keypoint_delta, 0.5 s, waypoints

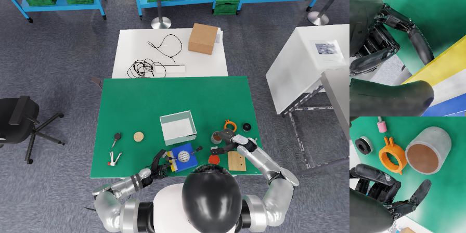R 274 1161 347, -7 100 -3, -45 -1 89, 95, tips 36 92 144, 48 175 148, 30 99 79, 7 105 80, -18 110 73. L -50 1227 215, 98 17 5, 17 -98 2, 24, tips 77 -128 95, 89 -124 134, 48 -91 76, 27 -99 79, 11 -103 74. Camera 1287, -2 91 42, 100 2 0

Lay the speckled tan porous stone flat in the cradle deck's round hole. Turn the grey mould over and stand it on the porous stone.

R513535550466498486526499519t500499500 L442457552503522449480551516t505506511i502491503
